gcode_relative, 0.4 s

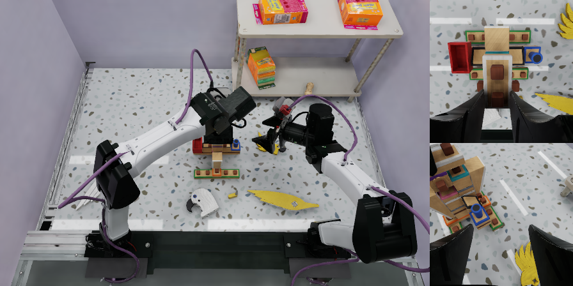R 319 -132 178, 48 84 -26, 87 -49 0, 70. L 276 4 197, 50 0 -87, 1 -100 1, 31. Camera -170 15 961, 49 0 -87, 0 -100 1

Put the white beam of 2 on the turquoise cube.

T1 G91 G1 X0.0 Y0.0 Z0.0 A0.0 B0.0 C0.0 S70.6
T2 G91 G1 X-0.9 Y-0.9 Z-14.5 A0.2 B0.2 C-0.3 S0.0
